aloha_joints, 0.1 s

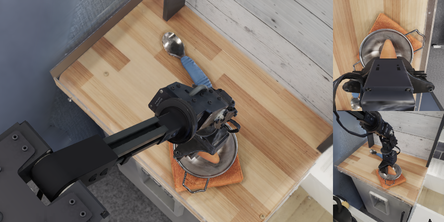R joints -2 7 37 0 45 89, 254 -3 46, 1 0 -100, -100 3 -1, 29. Camera 75 -113 763, 24 23 -94, 70 -71 0
[-0.033, 0.126, 0.649, -0.007, 0.780, 1.553, 0.58]

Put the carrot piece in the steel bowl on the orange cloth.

[-0.032, 0.157, 0.635, -0.006, 0.767, 1.547, 0.00]
